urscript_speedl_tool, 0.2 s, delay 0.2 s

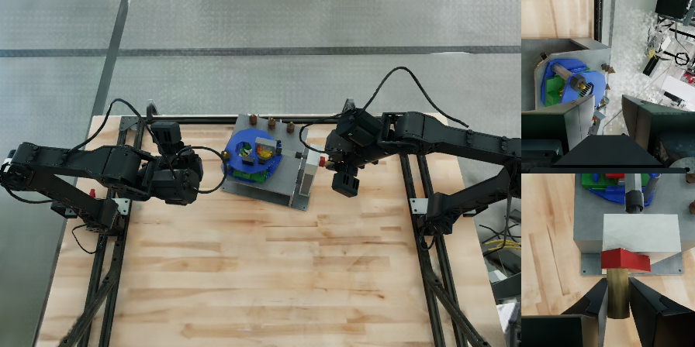R 171 799 406, -48 86 16, 25 -4 97, 15. L -178 734 404, 31 61 73, -7 -75 65, 27. Camera 1023, -1 90 43, 100 1 0

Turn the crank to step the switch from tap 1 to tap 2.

speedl(in_tool([0.005, 0.022, -0.004, 0.00, 0.00, 0.00]), a=5) # right
rq_move(255) # right
speedl(in_tool([0.000, 0.000, 0.000, 0.00, 0.00, 0.00]), a=5) # left
rq_move(170) # left
